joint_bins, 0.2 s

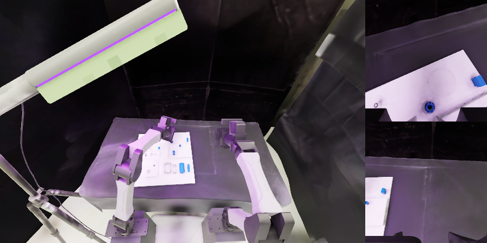R joints -1 71 71 -41 0 1, 335 -255 225, 75 -1 -66, -2 -100 -1, 74. L joints -22 121 94 -24 0 0, 483 55 65, 58 -24 -77, -38 -92 0, 29. Camera -102 -9 882, 67 -3 -74, -3 -100 1

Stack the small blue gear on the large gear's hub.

128 128 128 128 128 128 254 128 128 129 127 128 128 100
